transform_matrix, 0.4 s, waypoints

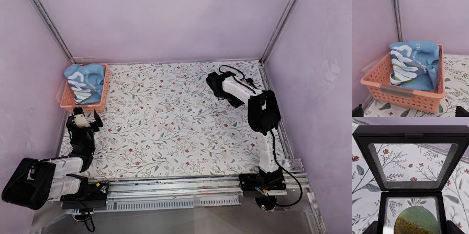R 421 -356 97, 23 -73 -64, -93 -37 8, 69. L 322 401 156, 96 26 -8, 26 -97 -6, 94. Camera -180 9 995, 49 -3 -87, -5 -100 0
right matrix: 0.293 -0.927 0.235 0.421 -0.575 -0.367 -0.731 -0.356 0.764 0.079 -0.641 0.097; gripper: 0.069
left matrix: 0.094 0.255 0.962 0.322 -0.035 -0.965 0.259 0.401 0.995 -0.058 -0.082 0.156; gripper: 0.094

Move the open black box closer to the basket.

right matrix: 0.491 -0.667 0.560 0.344 -0.422 -0.745 -0.517 -0.214 0.762 0.017 -0.648 0.080; gripper: 0.064
left matrix: 0.094 0.255 0.962 0.322 -0.035 -0.965 0.259 0.401 0.995 -0.058 -0.081 0.156
